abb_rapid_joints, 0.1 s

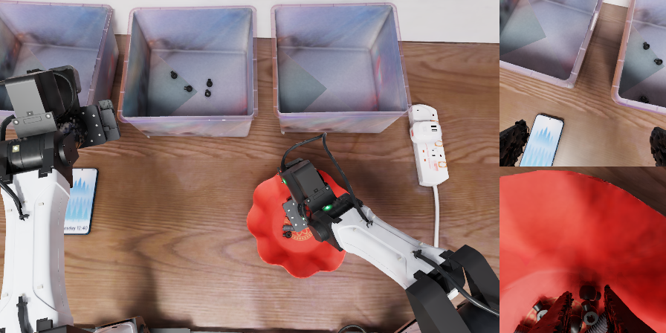R joints 35 97 48 -19 8 4, 305 -78 41, 39 7 -92, 46 -88 13, 22. L joints 13 85 77 -43 2 0, 390 345 250, 62 15 -77, 23 -97 0, 89. Camera 57 45 914, 35 0 -94, 2 -100 1
T_ROB_R: MoveAbsJ [35.3,97.1,47.6,-18.5,8.4,3.6], vmax, fine, tool0;
T_ROB_R: g_MoveTo 22.2;
T_ROB_L: MoveAbsJ [12.8,84.8,76.7,-42.7,1.8,0.0], vmax, fine, tool0;
T_ROB_L: g_MoveTo 88.8;

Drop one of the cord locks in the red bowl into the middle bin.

T_ROB_R: MoveAbsJ [34.6,101.0,47.9,-17.5,8.1,3.0], vmax, fine, tool0;
T_ROB_R: g_MoveTo 23.0;
T_ROB_L: g_MoveTo 89.2;
